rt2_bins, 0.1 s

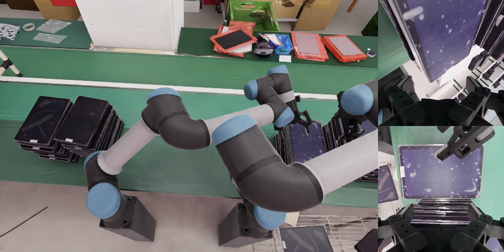R 297 -577 339, 6 0 -100, 100 -6 6, 85. L 310 -454 242, -70 -37 -61, -13 -78 62, 85. Camera -173 -18 1025, 54 3 -84, 6 -100 1

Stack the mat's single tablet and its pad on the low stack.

0 128 128 128 128 128 128 0 128 128 128 128 128 128 1
